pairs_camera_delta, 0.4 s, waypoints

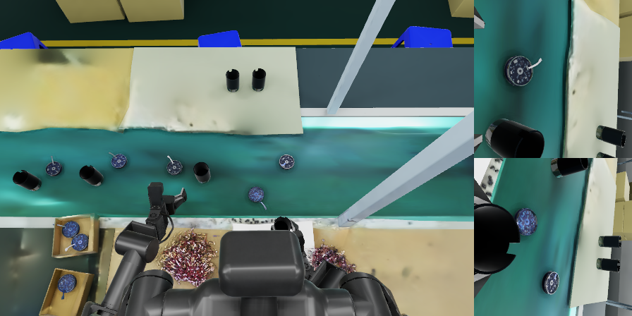R 166 252 1201, -24 -57 78, 96 -27 10, 61. L -259 120 1264, 6 -52 85, 100 1 -6, 100. Camera 1313, -2 -38 -92

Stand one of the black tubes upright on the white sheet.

R: position x=+3 y=+22 z=+2 rotation rx=+0.1 ry=+0.1 rz=+0.0 grip=-16 | L: position x=+48 y=-19 z=+6 rotation rx=+3.2 ry=+1.2 rz=+5.0 grip=+1
